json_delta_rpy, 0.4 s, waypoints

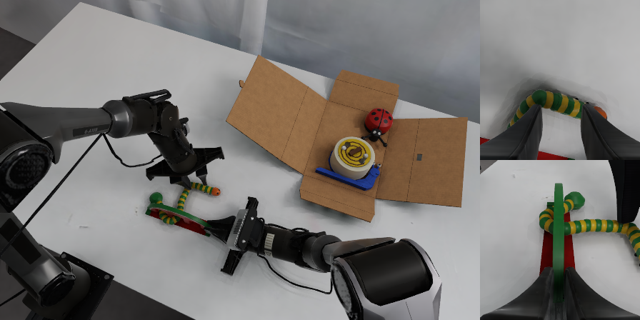R 219 103 20, -7 94 -35, 100 8 1, 8. L 298 179 37, 1 -24 -97, 58 -79 20, 30. Camera 26 -50 732, 45 20 -87, 41 -91 0

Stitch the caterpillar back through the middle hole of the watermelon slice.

{"right": {"position": {"x": 0.3, "y": 0.2, "z": 0.1}, "rotation": {"roll": 0.0, "pitch": -0.1, "yaw": 0.0}, "grip": 0.00}, "left": {"position": {"x": 2.4, "y": -0.3, "z": 4.0}, "rotation": {"roll": 1.5, "pitch": 8.3, "yaw": 36.0}, "grip": 0.31}}
